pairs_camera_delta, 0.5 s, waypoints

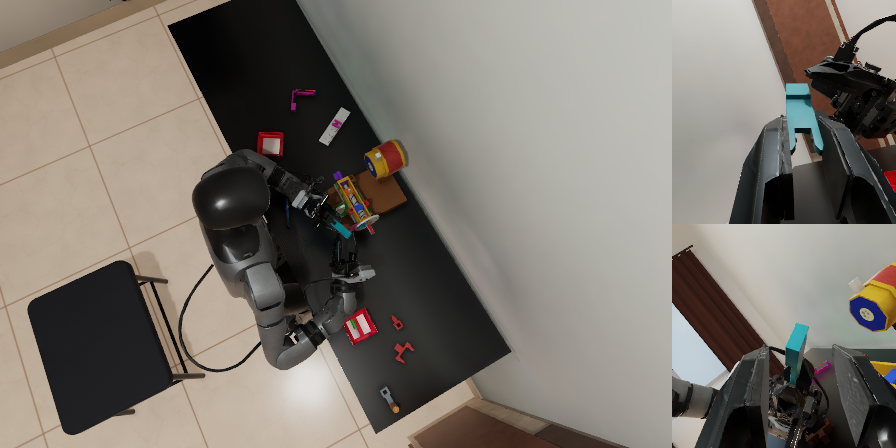R 24 32 1076, 4 -100 -7, 77 -2 64, 37. L 0 1 1103, 57 50 -65, -56 82 13, 18. Camera 1257, 0 -28 -96

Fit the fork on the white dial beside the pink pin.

R: position x=+0 y=+0 z=+0 grip=+2 | L: position x=+0 y=+0 z=+0 rotation rx=+37.8 ry=+33.8 rz=-43.7 grip=-18
